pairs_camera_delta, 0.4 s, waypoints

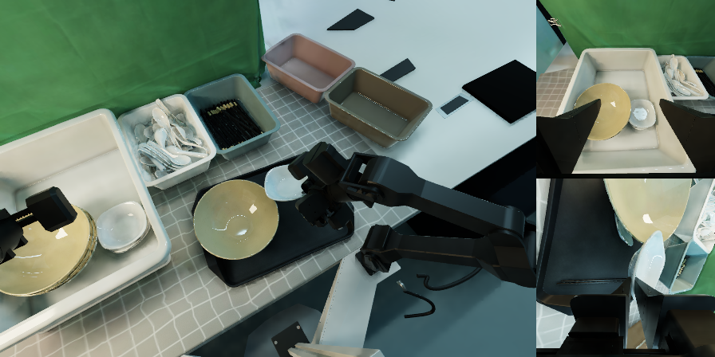R 96 35 685, -37 12 92, -61 -78 -15, 2. L -427 63 475, -37 -24 90, 87 -44 24, 86. Camera 745, 0 -51 -86

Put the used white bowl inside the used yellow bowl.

R: position x=-29 y=+0 z=-33 rotation rx=-0.2 ry=-0.5 rz=+0.0 grip=-2 | L: position x=+0 y=+0 z=+0 grip=+1
